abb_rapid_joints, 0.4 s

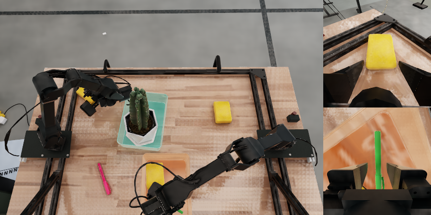R joints 29 145 122 -63 0 60, -237 -18 15, -2 6 -100, -85 53 5, 36. L joints 39 112 53 -49 -42 -115, 227 326 29, 45 57 -69, 78 -63 -1, 80. Camera -317 -10 1010, 45 2 -90, 1 -100 -2
T_ROB_R: MoveAbsJ [28.7,145.3,122.4,-62.9,0.5,60.1], vmax, fine, tool0;
T_ROB_R: g_MoveTo 35.7;
T_ROB_L: MoveAbsJ [39.4,112.0,53.0,-48.7,-42.5,-114.8], vmax, fine, tool0;
T_ROB_L: g_MoveTo 79.8;

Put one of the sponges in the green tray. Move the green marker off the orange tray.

T_ROB_R: MoveAbsJ [28.7,145.7,122.3,-62.7,0.7,59.6], vmax, fine, tool0;
T_ROB_R: g_MoveTo 0.0;
T_ROB_L: MoveAbsJ [40.7,112.3,51.7,-45.7,-42.8,-112.8], vmax, fine, tool0;
T_ROB_L: g_MoveTo 47.7;
